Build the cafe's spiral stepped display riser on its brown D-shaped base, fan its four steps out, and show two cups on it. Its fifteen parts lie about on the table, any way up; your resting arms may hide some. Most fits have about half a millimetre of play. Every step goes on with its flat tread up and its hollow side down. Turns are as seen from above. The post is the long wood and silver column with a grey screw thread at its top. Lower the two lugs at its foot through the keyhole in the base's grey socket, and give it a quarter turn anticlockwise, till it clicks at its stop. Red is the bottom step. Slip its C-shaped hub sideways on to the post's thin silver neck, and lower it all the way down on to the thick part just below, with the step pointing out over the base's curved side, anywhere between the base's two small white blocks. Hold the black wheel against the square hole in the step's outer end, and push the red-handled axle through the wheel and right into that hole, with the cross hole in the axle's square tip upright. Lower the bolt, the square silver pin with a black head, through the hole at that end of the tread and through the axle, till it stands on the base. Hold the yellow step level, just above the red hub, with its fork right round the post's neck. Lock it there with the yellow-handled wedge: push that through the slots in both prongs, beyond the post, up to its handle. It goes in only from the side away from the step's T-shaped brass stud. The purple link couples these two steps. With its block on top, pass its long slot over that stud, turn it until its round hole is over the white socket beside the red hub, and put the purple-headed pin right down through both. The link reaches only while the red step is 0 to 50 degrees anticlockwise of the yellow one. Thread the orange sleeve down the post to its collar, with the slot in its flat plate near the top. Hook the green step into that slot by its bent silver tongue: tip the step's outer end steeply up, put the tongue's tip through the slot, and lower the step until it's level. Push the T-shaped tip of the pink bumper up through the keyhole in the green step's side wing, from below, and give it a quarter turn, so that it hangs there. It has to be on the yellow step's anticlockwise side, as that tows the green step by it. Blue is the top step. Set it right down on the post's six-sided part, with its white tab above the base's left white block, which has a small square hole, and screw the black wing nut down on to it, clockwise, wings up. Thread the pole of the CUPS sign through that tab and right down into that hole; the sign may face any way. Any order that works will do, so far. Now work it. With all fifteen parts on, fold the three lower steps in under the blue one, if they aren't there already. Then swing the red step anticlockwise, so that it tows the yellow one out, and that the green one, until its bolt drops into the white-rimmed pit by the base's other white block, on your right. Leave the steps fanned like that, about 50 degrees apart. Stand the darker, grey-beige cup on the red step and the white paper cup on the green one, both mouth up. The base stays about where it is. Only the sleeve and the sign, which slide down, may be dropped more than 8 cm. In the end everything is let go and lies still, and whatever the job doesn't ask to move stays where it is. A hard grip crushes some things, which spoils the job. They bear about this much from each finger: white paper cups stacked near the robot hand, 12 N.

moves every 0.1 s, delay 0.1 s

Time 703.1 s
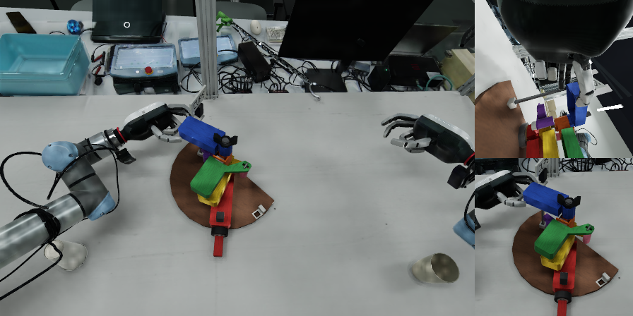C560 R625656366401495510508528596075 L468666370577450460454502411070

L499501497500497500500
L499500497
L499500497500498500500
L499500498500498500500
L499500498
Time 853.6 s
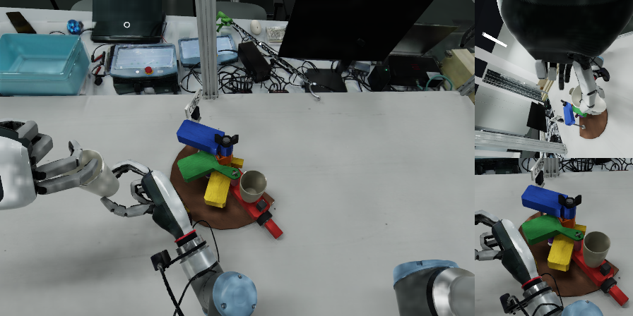C560 R439639309415448492494495600053 L431602305513594533401509515100

R504498501499500503500 L506500498505504501500
R504500500499500502500 L506500497505504501500
R504498501 L505500497504504501500
R504499501498500502500 L505500497504504501500
R503498500 L504500498503503501500
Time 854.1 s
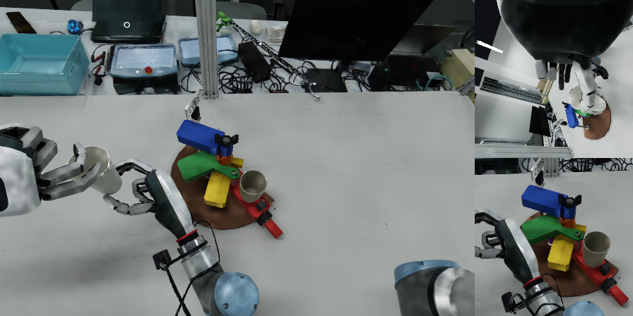C560 R441638310417445494494497600053 L433601304514591539402506521100

R502500500 L503501499502502501500
L502501499502502501500
L503501498502502501500
L503501498503502501500
L504501498
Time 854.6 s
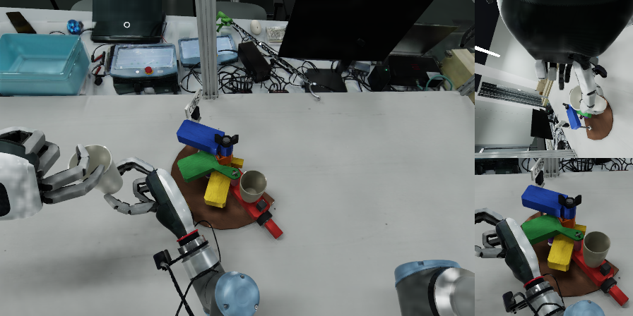C560 R442638310418444494494498600053 L434602304514590542403503524100

L503501498503502500500
L503501498502502500500
L503500498503503500500
L503500499
L503500499502502501500
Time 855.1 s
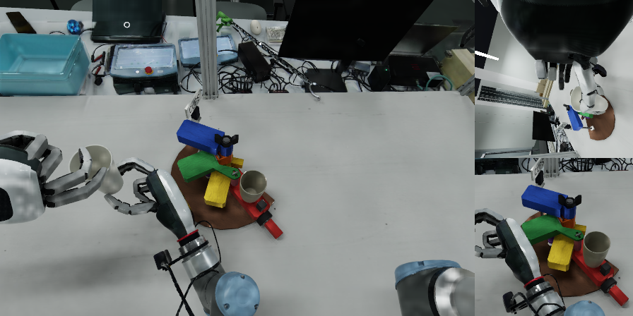C560 R442638310418444494494498600053 L435602303515588545404502527100

L503501499502501501500
L503501498502502501500
L503502498502502500500
L502501498
hold
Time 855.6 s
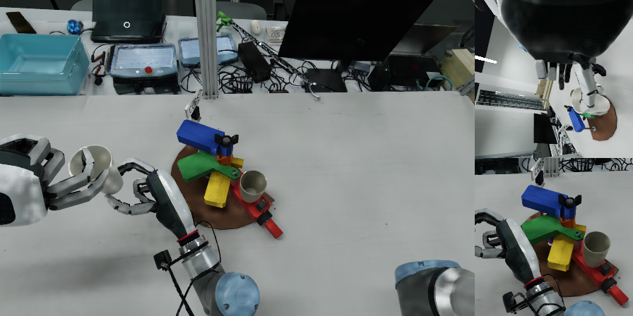C560 R442638310418444494494498600053 L436602303515587547405500530100

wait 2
L500504501
L500508502502500500500
L499511503
L500511503502500499500
L499510503501500499500
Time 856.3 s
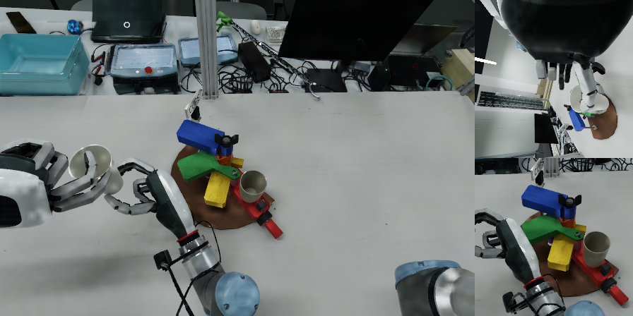C560 R442638310418444494494498600052 L436604303515586549405500530100

L500509503
L500507504
L501506504
L501506503
L501505503
